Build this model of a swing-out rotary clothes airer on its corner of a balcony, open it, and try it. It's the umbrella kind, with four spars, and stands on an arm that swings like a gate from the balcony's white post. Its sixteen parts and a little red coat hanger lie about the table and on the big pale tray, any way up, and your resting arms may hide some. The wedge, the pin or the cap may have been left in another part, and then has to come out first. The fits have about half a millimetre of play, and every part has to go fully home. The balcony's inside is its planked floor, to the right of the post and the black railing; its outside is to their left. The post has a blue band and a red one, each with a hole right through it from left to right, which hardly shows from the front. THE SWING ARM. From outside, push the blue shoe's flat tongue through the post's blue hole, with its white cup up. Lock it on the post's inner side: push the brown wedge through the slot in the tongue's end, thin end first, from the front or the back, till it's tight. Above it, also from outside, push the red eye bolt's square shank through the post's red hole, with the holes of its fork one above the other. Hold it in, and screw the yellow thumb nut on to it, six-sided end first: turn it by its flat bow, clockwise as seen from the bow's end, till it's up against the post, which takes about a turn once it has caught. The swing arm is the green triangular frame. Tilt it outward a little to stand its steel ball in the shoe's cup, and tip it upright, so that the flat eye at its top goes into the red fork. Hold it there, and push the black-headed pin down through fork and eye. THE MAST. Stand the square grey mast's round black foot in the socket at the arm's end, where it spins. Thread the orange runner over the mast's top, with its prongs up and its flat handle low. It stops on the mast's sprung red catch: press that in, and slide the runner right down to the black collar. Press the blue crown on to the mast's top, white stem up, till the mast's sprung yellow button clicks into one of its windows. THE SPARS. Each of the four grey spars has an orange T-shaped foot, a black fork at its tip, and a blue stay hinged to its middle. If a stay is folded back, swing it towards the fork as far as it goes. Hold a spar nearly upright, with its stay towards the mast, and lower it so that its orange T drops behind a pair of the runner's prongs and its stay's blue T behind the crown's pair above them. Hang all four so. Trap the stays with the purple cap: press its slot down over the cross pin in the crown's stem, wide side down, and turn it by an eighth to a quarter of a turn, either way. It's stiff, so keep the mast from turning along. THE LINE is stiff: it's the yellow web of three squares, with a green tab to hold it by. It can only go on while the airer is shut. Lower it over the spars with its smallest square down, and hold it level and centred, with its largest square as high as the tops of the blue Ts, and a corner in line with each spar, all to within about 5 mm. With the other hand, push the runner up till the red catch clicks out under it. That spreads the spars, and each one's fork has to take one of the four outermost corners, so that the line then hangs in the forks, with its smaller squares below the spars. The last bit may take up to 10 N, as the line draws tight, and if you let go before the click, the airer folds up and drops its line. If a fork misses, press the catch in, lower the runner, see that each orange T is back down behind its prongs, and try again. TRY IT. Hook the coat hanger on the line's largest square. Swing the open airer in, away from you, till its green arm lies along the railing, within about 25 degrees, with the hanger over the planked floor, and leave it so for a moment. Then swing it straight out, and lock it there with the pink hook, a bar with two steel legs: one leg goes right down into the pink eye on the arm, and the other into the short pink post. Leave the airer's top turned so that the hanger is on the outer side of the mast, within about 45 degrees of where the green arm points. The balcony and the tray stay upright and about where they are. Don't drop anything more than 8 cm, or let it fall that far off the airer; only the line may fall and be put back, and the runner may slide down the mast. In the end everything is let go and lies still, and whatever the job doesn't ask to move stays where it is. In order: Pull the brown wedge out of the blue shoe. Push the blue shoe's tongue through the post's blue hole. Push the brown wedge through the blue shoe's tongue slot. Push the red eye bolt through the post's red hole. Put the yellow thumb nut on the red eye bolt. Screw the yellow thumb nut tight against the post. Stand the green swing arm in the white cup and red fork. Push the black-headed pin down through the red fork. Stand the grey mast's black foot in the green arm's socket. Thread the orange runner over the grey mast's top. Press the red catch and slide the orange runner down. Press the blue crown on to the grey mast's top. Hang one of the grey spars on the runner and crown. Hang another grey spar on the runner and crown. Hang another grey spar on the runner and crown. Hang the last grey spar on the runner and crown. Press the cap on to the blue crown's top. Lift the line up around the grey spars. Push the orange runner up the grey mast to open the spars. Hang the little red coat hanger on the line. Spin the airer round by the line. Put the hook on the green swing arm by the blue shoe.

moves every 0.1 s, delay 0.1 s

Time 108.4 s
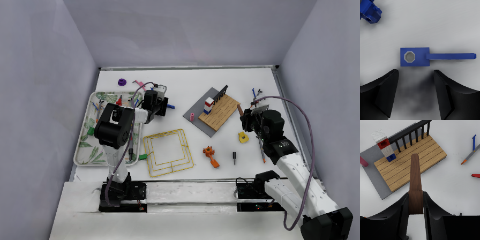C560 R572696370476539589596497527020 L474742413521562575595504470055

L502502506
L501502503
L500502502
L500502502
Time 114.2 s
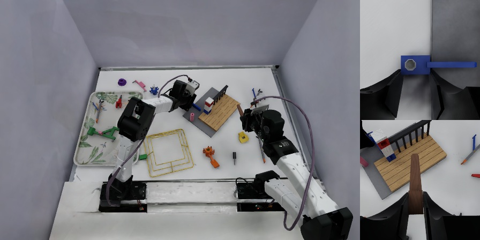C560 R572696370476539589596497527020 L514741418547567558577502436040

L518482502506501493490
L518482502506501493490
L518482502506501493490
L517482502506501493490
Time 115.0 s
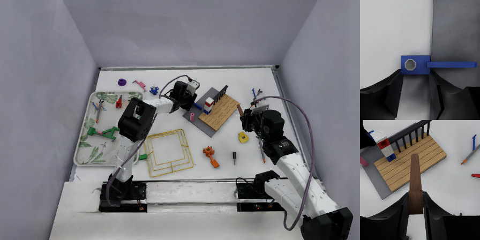C560 R572696370476539589596497527020 L517740419548564560578502437040

L501488504502501498490
L495490508
L495490508
L495492507
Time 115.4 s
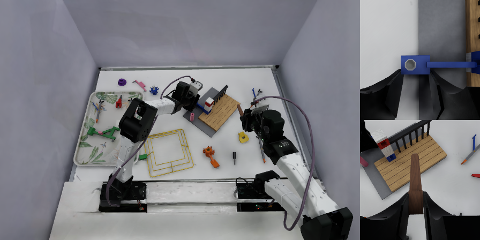C560 R572696370476539589596497527020 L520739417551563559576500435040

L495494507
L495498506
L495501505
L496502504
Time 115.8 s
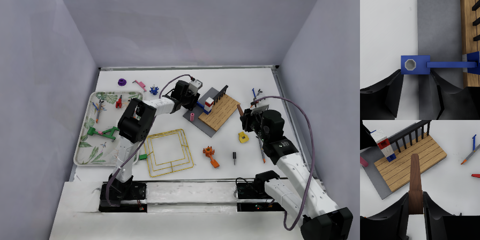C560 R572696370476539589596497527020 L520737417553561559575499434040

L497501504
L497502504
L496503503
L496505501
L495506500
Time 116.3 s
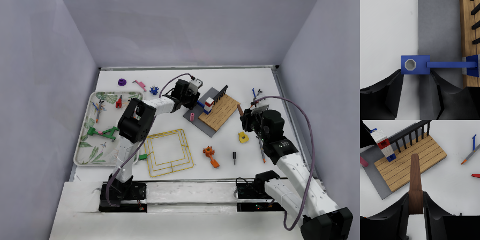C560 R572696370476539589596497527020 L520735418553560560575499434040

L496506499
L497506499
L498506498
L499506498
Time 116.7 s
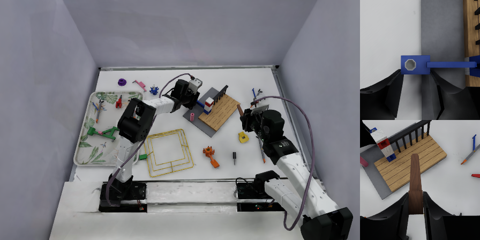C560 R572696370476539589596497527020 L520735419552560561576500435040

L499506498
L499506497
L501505496
L502505495500500500490
L502505495
L502505496
L501503497
L501502498
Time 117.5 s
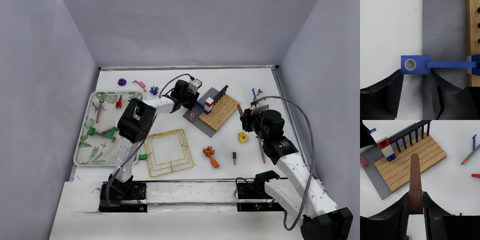C560 R572696370476539589596497527020 L519736419551561561576501435040

L501502498
L502502498
L502501498
L502499499
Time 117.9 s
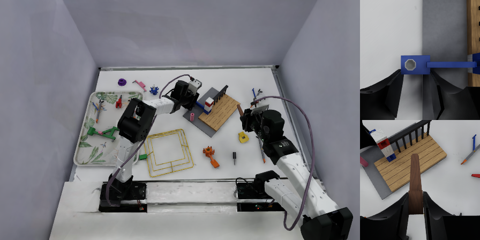C560 R572696370476539589596497527020 L519737418551561561576501435040

L502498500
L503498500
L502498500
L502498500
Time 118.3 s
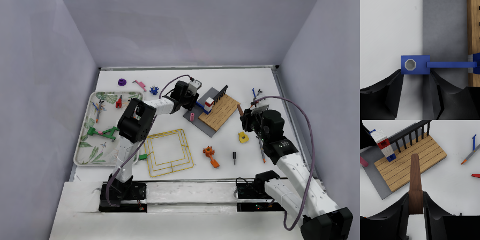C560 R572696370476539589596497527020 L519737418551561561576501436040

L502499499
L502499499
L502499499
hold
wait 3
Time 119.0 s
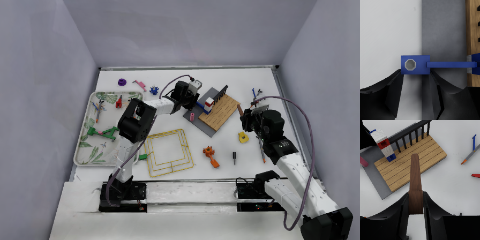C560 R572696370476539589596497527020 L519737418551560561576501435040

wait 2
L501498500
L502497499
L502497499
L501497499
L500497500
L500497500
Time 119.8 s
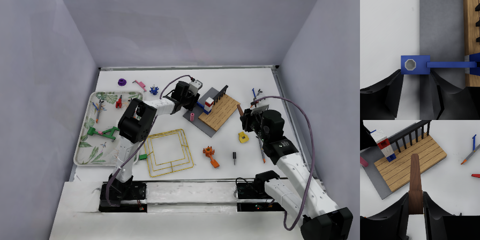C560 R572696370476539589596497527020 L520737418551561561576501435040

L500497500
L500497500
L500497500
L500497500
L500497500
L500497500
L500498500
L500498500
L500498500
L499497501
L499496501
L499495502
L500496502
L500497502
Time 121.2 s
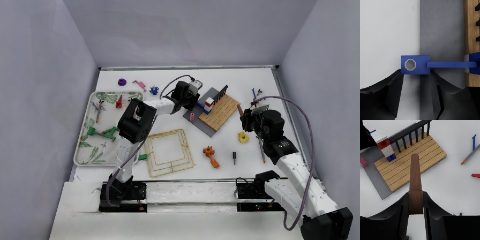C560 R572696370476539589596497527020 L520737417551561561576501435040

L500498502
L500498502
L500498502
L500498502
L500499502
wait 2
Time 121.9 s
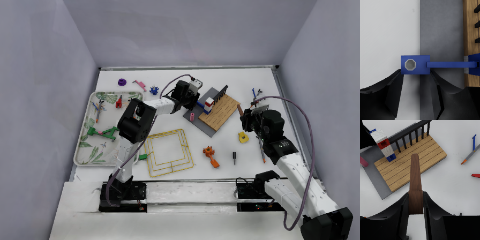C560 R572696370476539589596497527020 L520736418551560561576501435040

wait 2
L500501499
L500502499
L501501498
L502502497
L503502496
L504502495
L506502494
L507502493
L506502494
L504502495
L504502495
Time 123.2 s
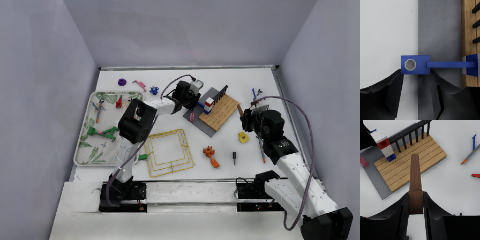C560 R572696370476539589596497527020 L521736417551560561576501435040

L504502495
L504502495
L503502495
L503502496
L503502496
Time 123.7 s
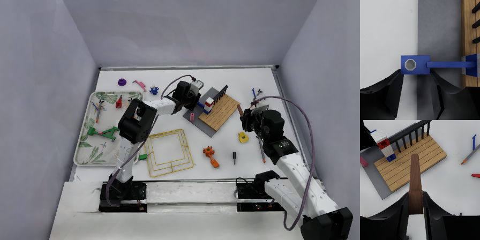C560 R572696370476539589596497527020 L521736417551561561577501436040

L502500498
hold
L496500503
L496500503
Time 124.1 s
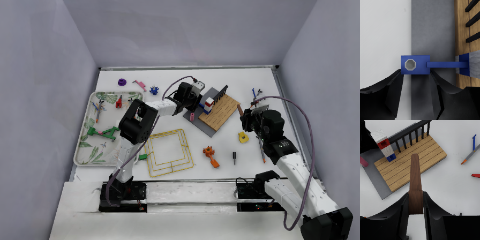C560 R572696370476539589596497527020 L523736415551561561576501435040

L496500503
L496500503
L497500502
hold
L502500498
L505500496
L507500494
L505500495
L507500494
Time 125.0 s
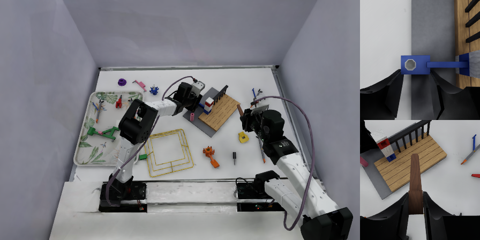C560 R572696370476539589596497527020 L523736415551560561576501435040

L509500492
L511501490
L510501491
L508501493
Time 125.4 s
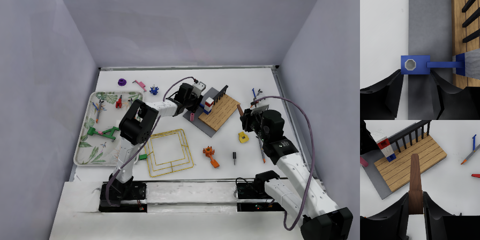C560 R572696370476539589596497527020 L524736414551560561576501435040

L505501496
L504501497
L503501497
L502501498
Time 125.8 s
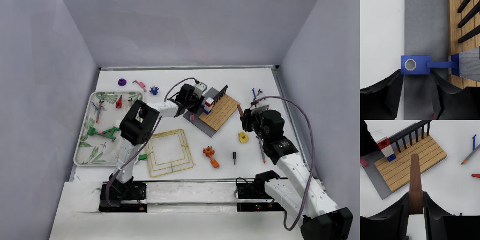C560 R572696370476539589596497527020 L525736413551560561576501435040

hold
hold
hold
L501501499499500500514
L501500499499500500510
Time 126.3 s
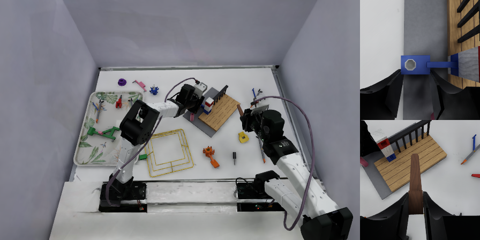C560 R572696370476539589596497527020 L525736413551560561576501435040

L501500499499500500510
hold
L498500502
L498500502
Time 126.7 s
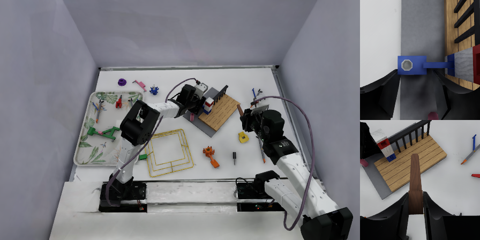C560 R572696370476539589596497527020 L526736412551560561576500435050

L491487497501500500500
L484474492
L478461485502500499500
L474454480501501499500
L489468492497508496500
L502487506492515495500
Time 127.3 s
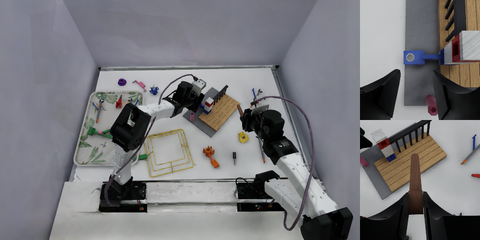C560 R572696370476539589596497527020 L523721409554556563576500435050

L510509515487520494500
L512522515484523493500
L512532507482525493490
L511532502482527491490
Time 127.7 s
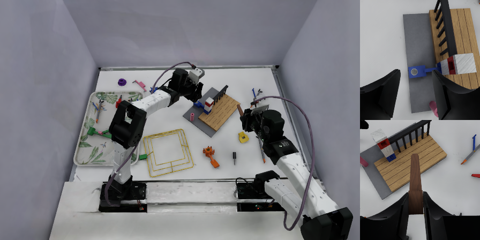C560 R572696370476539589596497527020 L526713416567552554567490426049

L509527501484527489482
L506524501486527486489
L500522500487527485482
L497522498487526484489
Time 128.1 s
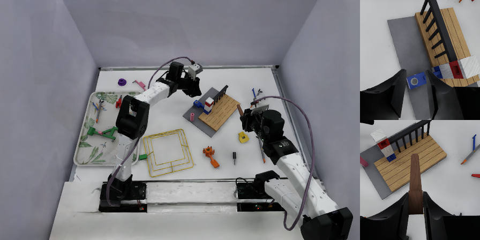C560 R572696370476539589596497527020 L528715420582548533548475416029

L492521496488526483483
L489519494488526482489
L484521493489525480482
L480523492489524479489
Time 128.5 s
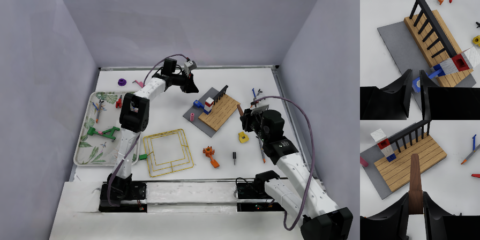C560 R572696370476539589596497527020 L527716424593535513527464411008

L484533488489519485495
L490536488492514490500
L496536487494510494500
L499531488495508495500
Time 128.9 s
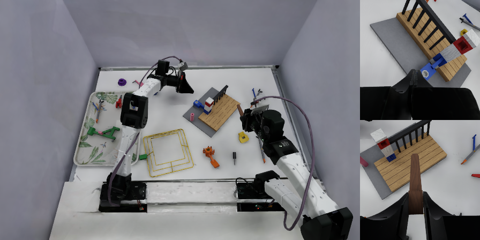C560 R572696370476539589596497527020 L521722424597523500511455411000

L499530490496507496500
L499533491496506497500
L498534491496505498500
L497533493496504498500
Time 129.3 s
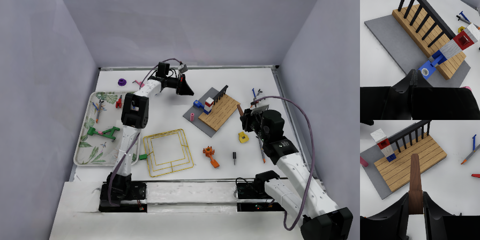C560 R572696370476539589596497527020 L522724423598521497507454411000

L497531493497504498500
L497532492496504498500
L497532492495504498500
L496530491495504499500
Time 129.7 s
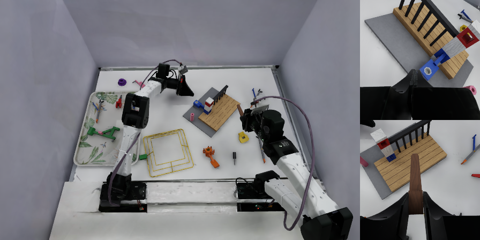C560 R572696370476539589596497527020 L522726424598521496506455411000

L496528491495504499500
L496526491495503499500
L496525491495503499500
L496525491494503499500
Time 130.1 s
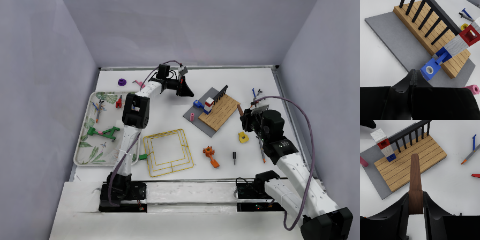C560 R572696370476539589596497527020 L522727424598520496506456410000

L497523492495503499500
L497517494496502499500
L498508496
L499499499
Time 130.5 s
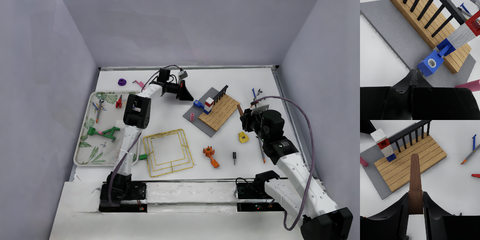C560 R572696370476539589596497527020 L522734421598520492503451413000

L501494501
L500494502
L500495502
L500496501
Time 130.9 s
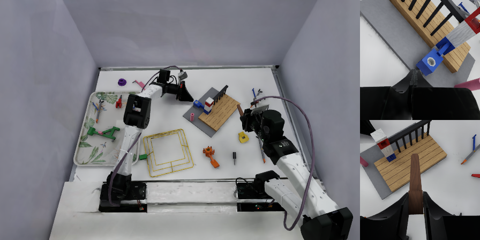C560 R572696370476539589596497527020 L522735420598519492502451413000

L500496501
L500496501
L500496501
L500496501
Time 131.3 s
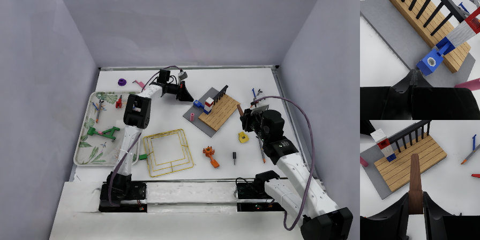C560 R572696370476539589596497527020 L522735420598519492502451413000

L500496501
L504495498
L507493495
L510494493
L511490494
L515485495503499500500
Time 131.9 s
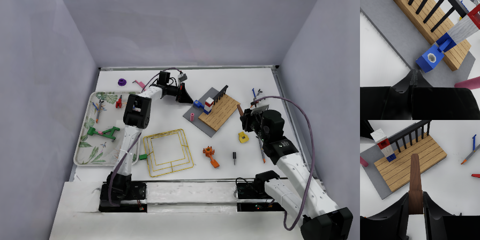C560 R572696370476539589596497527020 L522737419598519492502449414000

L518485494504500500500
L519486494504499501500
L518488494503499501500
L517490493
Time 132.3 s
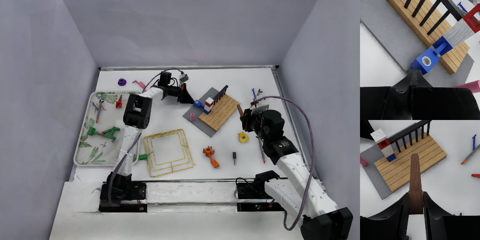C560 R572696370476539589596497527020 L524736417598519492503450413000

L519490491
L520491489
L521491488
L523491486
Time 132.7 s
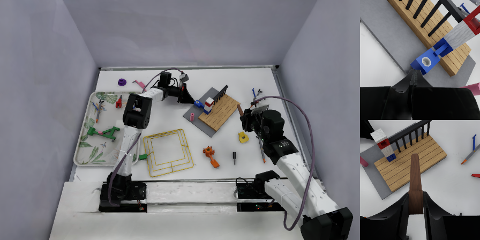C560 R572696370476539589596497527020 L524735417598519495505451413000

L524490483499504500500
L525490482499504500500
L525491482499505499500
L525490482500505499500
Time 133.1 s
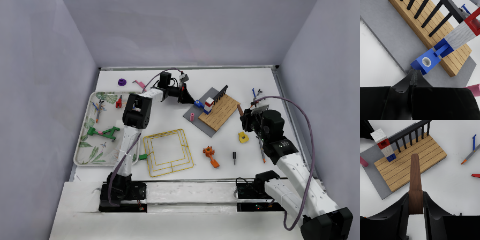C560 R572696370476539589596497527020 L524735418598519496506451413000

L525490482500505499500
L525490482499505500500
L525490482499506500500
L525490482499506500500
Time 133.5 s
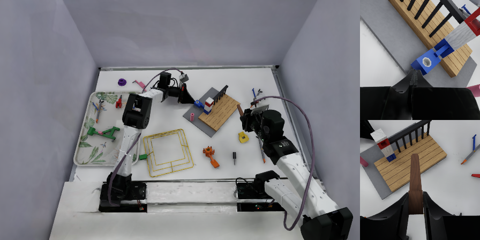C560 R572696370476539589596497527020 L524735418598519497507452413000

L523490482499506500500
L522491482499506499500
L521491481498507499500
L521491481498507499500
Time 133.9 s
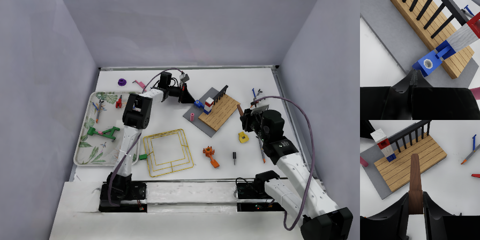C560 R572696370476539589596497527020 L525735418598520498509452413000

L521491481498507498500
L521491480498507498500
L521491481498507498500
L521491481499507498500
L521491480499508498500
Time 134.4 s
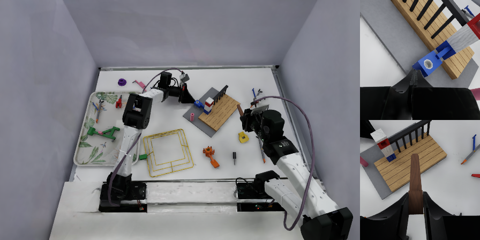C560 R572696370476539589596497527020 L525735418598521499509452413000

L521491480499508498500
L521491480499508498500
L500500500500500500500
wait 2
L502500499
L500495501
L499490504
L501488502
L503487501
L502489498
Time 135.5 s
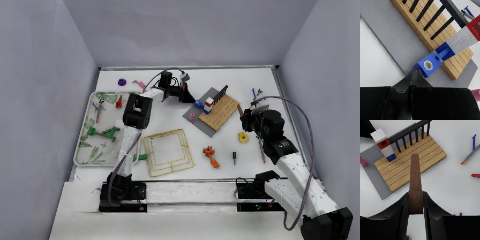C560 R572696370476539589596497527020 L525735418598521498509451413000

L502489497499501500500
L501491495
L498495495
L496498497
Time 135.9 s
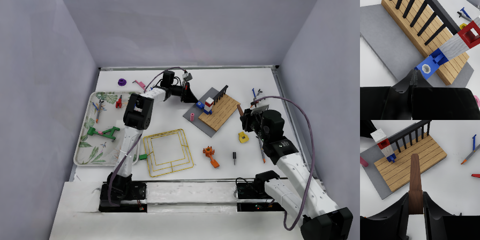C560 R572696370476539589596497527020 L529732416598521496507452413000

L493499501
L491498505
L491497507501497499500
L491497507501497499500
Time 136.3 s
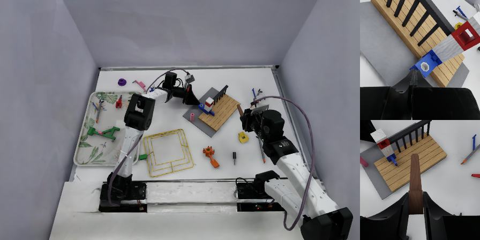C560 R572696370476539589596497527020 L530732413598521494505450413000

L491497508500497499500
L491497507
L491497507
L491497507
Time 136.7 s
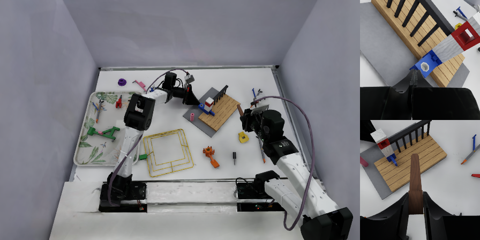C560 R572696370476539589596497527020 L530732413598520495506450413000

L490497507
L491497507
L491497507
L492498507
